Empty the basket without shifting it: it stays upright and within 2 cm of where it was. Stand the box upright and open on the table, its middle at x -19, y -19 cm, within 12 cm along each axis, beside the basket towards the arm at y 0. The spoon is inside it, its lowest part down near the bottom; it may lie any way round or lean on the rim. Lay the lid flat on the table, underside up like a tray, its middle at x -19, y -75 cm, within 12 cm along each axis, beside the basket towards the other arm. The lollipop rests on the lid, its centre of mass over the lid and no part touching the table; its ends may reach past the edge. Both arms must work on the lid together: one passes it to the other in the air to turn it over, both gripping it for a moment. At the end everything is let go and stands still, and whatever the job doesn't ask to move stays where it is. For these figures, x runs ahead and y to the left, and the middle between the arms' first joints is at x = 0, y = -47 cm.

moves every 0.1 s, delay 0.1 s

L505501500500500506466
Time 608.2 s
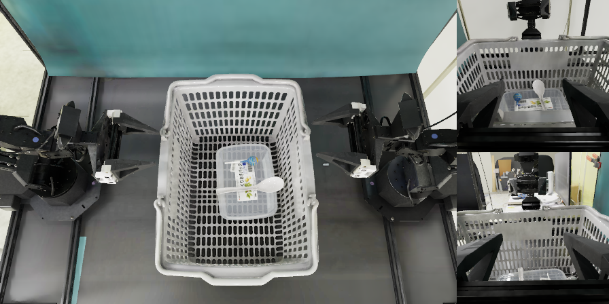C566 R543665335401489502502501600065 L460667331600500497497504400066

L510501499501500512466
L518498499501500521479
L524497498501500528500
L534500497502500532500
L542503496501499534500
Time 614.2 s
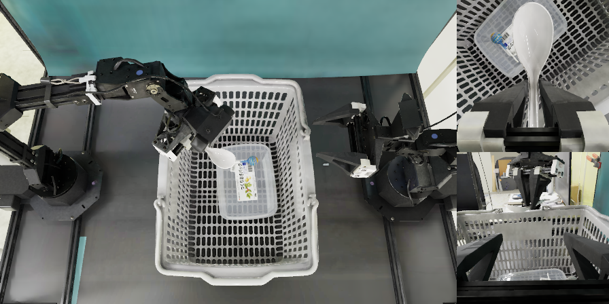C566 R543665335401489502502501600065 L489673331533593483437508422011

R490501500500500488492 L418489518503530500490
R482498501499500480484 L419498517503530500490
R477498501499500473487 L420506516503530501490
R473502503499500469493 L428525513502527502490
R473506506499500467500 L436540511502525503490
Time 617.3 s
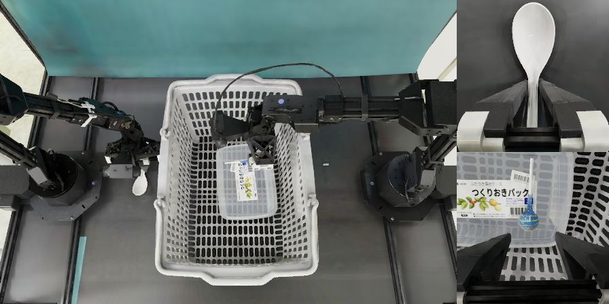C566 R515712347490599499487500599046 L436745341503597474400503502011

R499493499 L496503496
R499494499 L496503496
R499493500 L496503496
R499495500 L496503496
R499497500 L496503496
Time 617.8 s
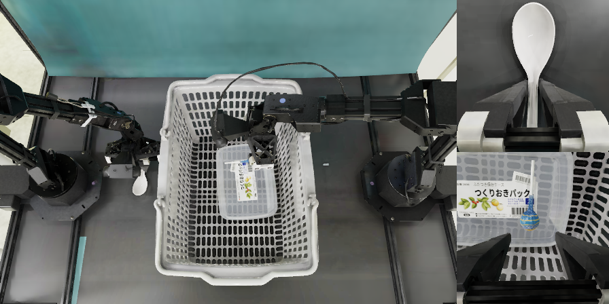C566 R515710346488599499486500599046 L436745341503597474400503502011

L496503496
L496503496
L496503496
R501510498500502500500 L496503496499500502518
R502520497500503500500 L496503496499500502518
R504532495500504500500 L495494496499501502515
R505539495500505499500 L492487496498501503500
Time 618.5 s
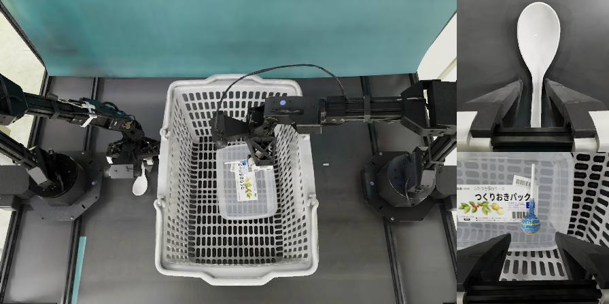C566 R514712346486599499488499599046 L436744341504597474400504502026

R505538497500504498500 L493472496498500502539
R505535498500502497500 L498461499500499500538
R505526500500501497500 L501450500501498497524
R505522500500501497500 L501444501501497496506
R505515500500501497492 L502440501501496495500
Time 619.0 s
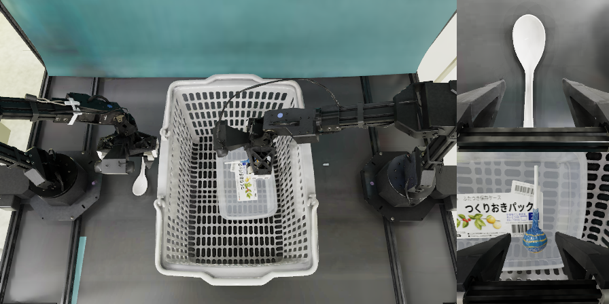C566 R514722345485599500491499600046 L434731340502596473400503502065

R505513500500501497492 L502440501501495495500
R506511500500501497484 L501439501502495495500
R506510499500501497484 L501439501502495495500
R505509500500501497484 L502439500501494495500
R505509499500501497484 L503439500501494495500
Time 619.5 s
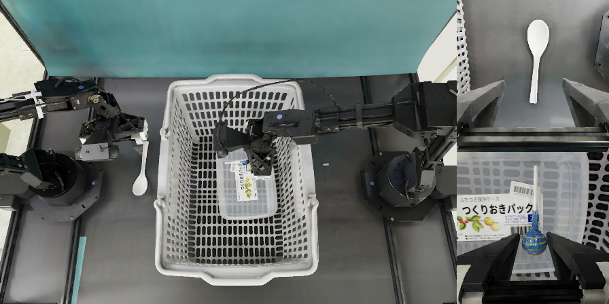C566 R514723345485599500491499600026 L434707339510597476400509496065

R504496500500501497485 L508440498501492495500
R503483500499501497492 L512440496502490495500
R502459500500495500492 L522445490502487495500
R501440500501490503492 L530450485502485495500
R503427499502483505490 L540460481501482495500
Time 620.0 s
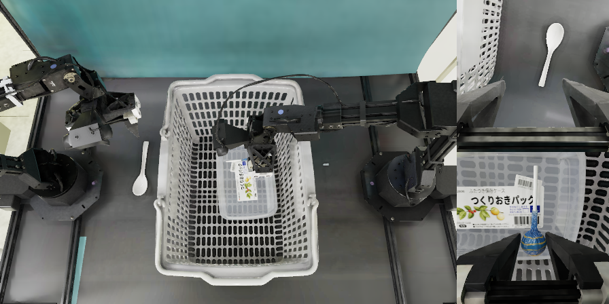C566 R515715344487599499487499599024 L440683338519596481403515479065

R506424499502479506490 L545469480501480496500
R516427498503474506490 L549479478501479497500
R525432497503471506490 L552486477501479497500
R538447496503469504490 L553490477501479497500
R547459496502469502490 L553492477501479497500
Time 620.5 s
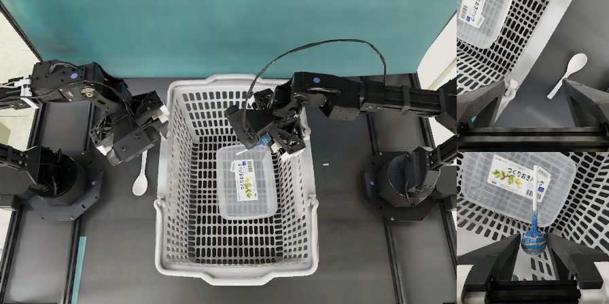C566 R520683342478598496448491585024 L461675331526596490416517448065

R557476495503468500490 L552493477501478497500
R565490494503468498490 L552494477501478496500
R570505493503469496490 L551498478501477497500
R572514493502469495490 L550502478501477498500
R567532493502470494490 L546509480502476499500
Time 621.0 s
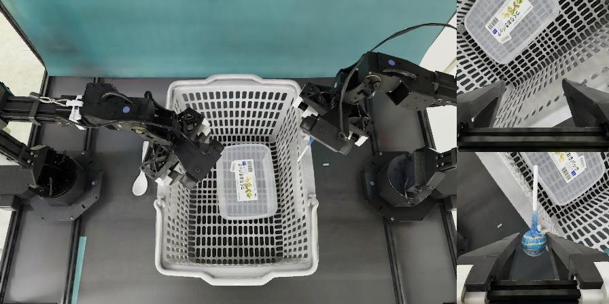C566 R542672340478597492414484549024 L482676323527596499437517424065

R562547494502472493490 L541514480503476500500
R546565496501479492490 L535522482504477501500
R532576498500484491490 L532527484504477502500
R517583499499490492490 L525531487504479502500
R509586500499494492490 L520532489504481502500
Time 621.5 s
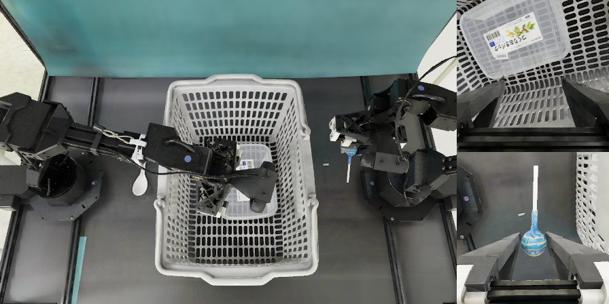C566 R566693337486599490401487506024 L501692316518597514472519406065

R505585501499497492490 L514529491503484502500
R505585500498497491490 L511526493503486502500
R506578499498497491490 L509520494503488502500
R507571499498497492490 L508517495503489501500
R508559498499498493490 L507511496502491500500
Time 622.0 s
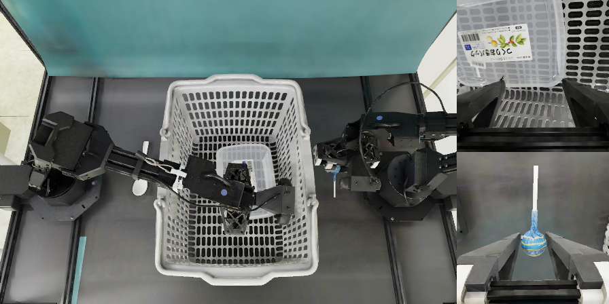C566 R565722338492599490400492499024 L506709313506598521492522403065

R509552497499499493490 L506507496501492500500
R510542497499499494490 L506501497501494499500
R511535497498499494490 L505498497501495498500
R511526497498500495490 L505493497500496497500
R511520497499501495490 L505489497500498497500
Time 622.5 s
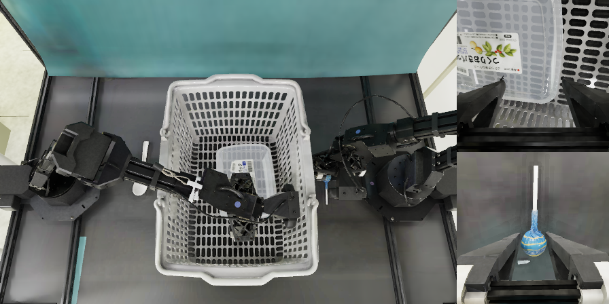C566 R564742338495599489400494496024 L507720312498597524502524403065

R512515497499501495490 L504486498500499497500
R512511497499501495490 L503485498500499497500
R512509497498501495490 L503484498500499496500
R513509497498500495490 L503483498500499496500
R513509497498501494490 L503483499500499496500
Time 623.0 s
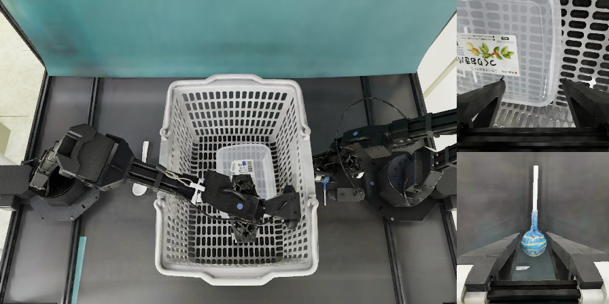C566 R564744338494599489400494496024 L508721312497597524503525403065

R513509498499501494490 L503483499500499496500
R512508498499501495490 L503483499500500496500
R512508498499501495490 L503483499500500496500
R512508498499501495490 L503483498499500496500
R512508498499501495490 L503483498499500496500
R512508497499501495490 L503483499500500496500
R512508497498501495490 L502483499500500496500
R512508497498501495490 L502483499500500497500
R512508498499501495490 L502483499500500497500
R512508498499501495490 L503483499500500496500
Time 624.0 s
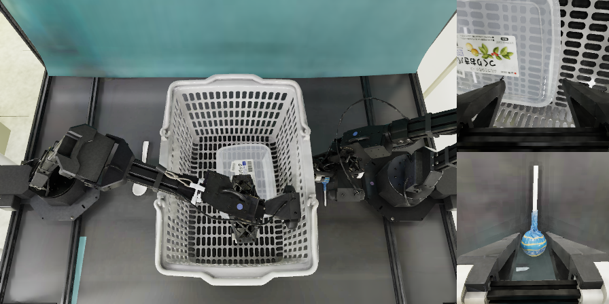C566 R564744337495599489400494496024 L508721312497597524503524403065

R513508498499501495490 L503483499500500496500
R512508498499501495490 L503483499500500496500
R513508498499501494521 L502493498500500496500
R512508498499501495521 L502503498500500496500
R512494497499501495514 L501505501503500497500
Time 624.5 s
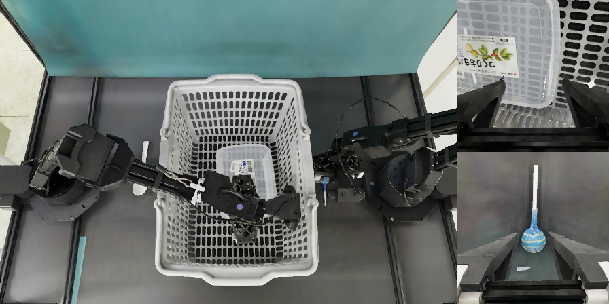C566 R564744338495599489400494495036 L508722312498597524503524403065

R512481498499501495500 L500502504507500498500
R509459498499501498500 L499497504508499499500
R507444499499501500500 L500493503506499498500
R507434499500502503500 L500492502503499498500
R506430500500502504500 L501491501
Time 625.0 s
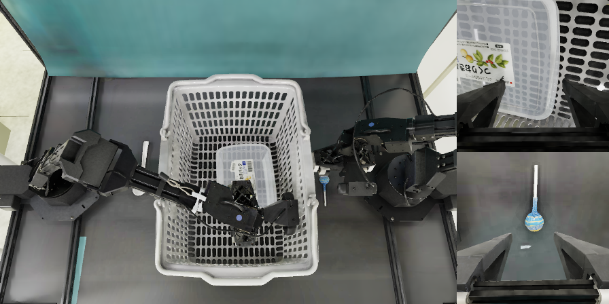C566 R566730337493599489400493495043 L508726312499595532503532405066

R505429501500503505500 L501491502500499499460
R504430501500503505500 L500492502500499499460
R503435502501503505500 L500492499499499499460
R502441501500502504500 L500493501499499499460
R501451502500503503500 L500495504499498499466
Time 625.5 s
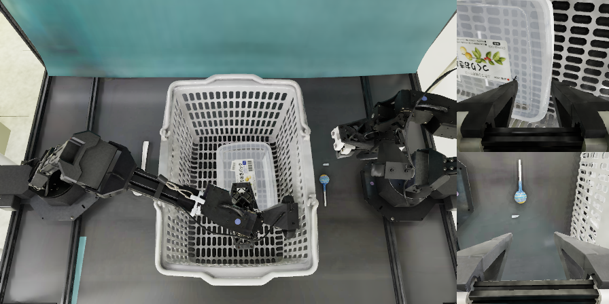C566 R567693337478597491403478495043 L508725311500594534502534406035

R500458502499503502500 L500495505499498499466
R499469501 L500495505499498499467
R498477501499502500500 L500495505
R497487502499502499500 L500495505
R497493502498502498500 L500495505
